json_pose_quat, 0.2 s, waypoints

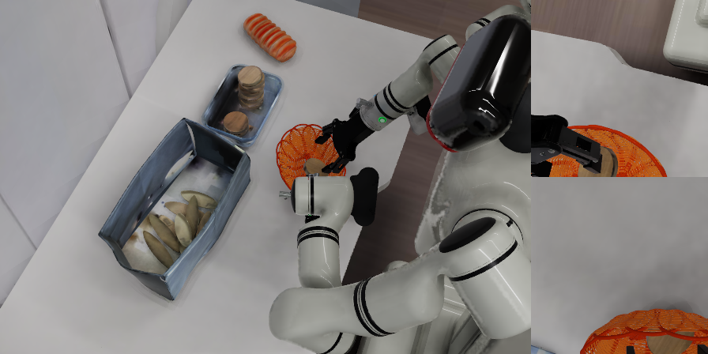R 285 -147 61, 51 25 -82, -53 85 -6, 61. L 272 -49 39, 13 -45 -88, -25 85 -47, 6. Camera 98 595 1227, 20 -47 -86, -92 -39 0
{"right": {"position": [0.285, -0.147, 0.061], "rotation": [0.291, -0.271, 0.916, 0.052], "gripper": 0.061}, "left": {"position": [0.272, -0.049, 0.039], "rotation": [0.034, -0.138, 0.960, -0.241], "gripper": 0.006}}

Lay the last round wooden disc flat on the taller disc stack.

{"right": {"position": [0.289, -0.135, 0.040], "rotation": [0.291, -0.264, 0.918, 0.050]}, "left": {"rotation": [0.035, -0.138, 0.960, -0.242], "gripper": 0.000}}
